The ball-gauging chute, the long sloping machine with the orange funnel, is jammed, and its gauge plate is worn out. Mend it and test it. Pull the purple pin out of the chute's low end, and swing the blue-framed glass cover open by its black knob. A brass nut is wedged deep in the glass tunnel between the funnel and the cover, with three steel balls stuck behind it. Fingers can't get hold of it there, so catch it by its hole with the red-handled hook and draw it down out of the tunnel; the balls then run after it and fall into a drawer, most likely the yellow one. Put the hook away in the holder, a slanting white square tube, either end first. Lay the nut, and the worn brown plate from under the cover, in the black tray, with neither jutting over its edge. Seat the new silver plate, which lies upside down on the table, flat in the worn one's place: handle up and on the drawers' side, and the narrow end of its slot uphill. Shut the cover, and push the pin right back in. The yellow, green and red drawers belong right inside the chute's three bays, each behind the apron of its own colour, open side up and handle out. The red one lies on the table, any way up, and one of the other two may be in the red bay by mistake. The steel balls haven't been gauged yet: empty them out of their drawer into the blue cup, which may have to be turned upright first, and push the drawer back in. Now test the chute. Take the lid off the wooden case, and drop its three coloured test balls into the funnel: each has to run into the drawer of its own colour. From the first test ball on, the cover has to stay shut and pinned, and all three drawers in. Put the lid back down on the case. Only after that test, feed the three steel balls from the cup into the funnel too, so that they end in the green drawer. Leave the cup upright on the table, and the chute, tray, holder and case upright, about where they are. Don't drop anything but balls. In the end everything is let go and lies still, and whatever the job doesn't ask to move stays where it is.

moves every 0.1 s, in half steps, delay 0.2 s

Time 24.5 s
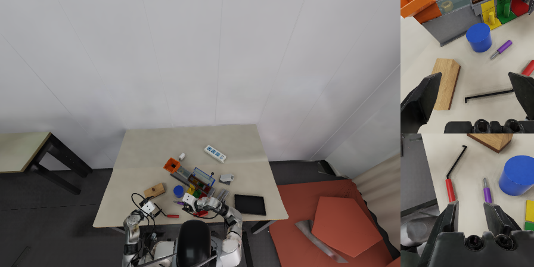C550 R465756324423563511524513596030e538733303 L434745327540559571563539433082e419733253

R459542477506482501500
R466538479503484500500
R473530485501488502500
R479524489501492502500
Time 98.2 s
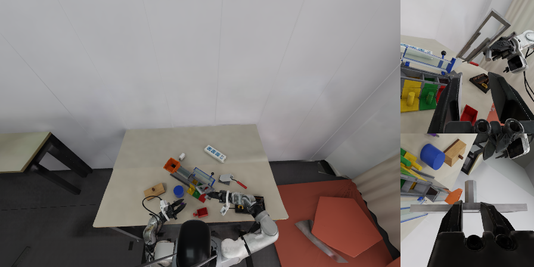C550 R501724331406523524468415458020e568698285 L476727323581498558553463424031e438752259

R459480499491508547490 L504498499
R459486499491508547490
R462492500491508547490
R462498497491508547490
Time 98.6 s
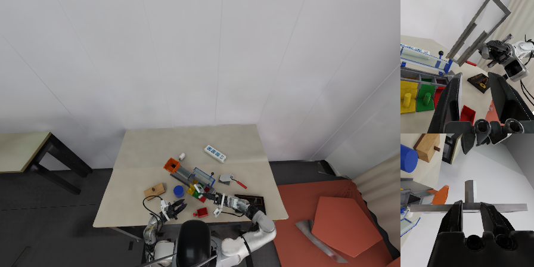C550 R493722331404499527491407466020e567704288 L476726322582497557552462423031e437751260

R465502497490508546490e484568518
R476498499493506531490e487550510
R482492499498504527490 Le491494492
R484490500503504523490 Le491494492
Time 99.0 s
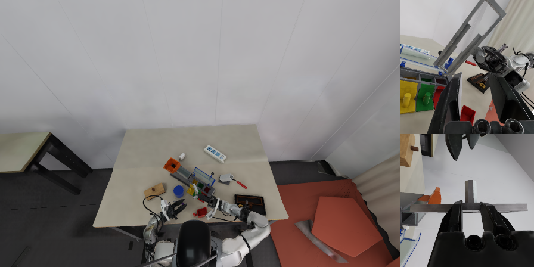C550 R487724330408479533513404475020e565714291 L476726322582497557552462423031e437751260

R481498495499502524490
R486498496499504518490
R489496496501502514490
R491498495500500513490
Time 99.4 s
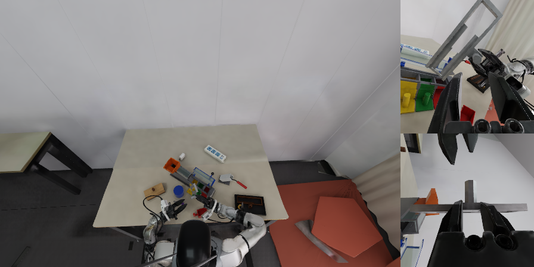C550 R485724330412469536523406476020e562720292 L477726322582497557551462423031e436751259

R488500494500500516490
R487504493498500517490
R489500493500500513490
R496496495502500506490
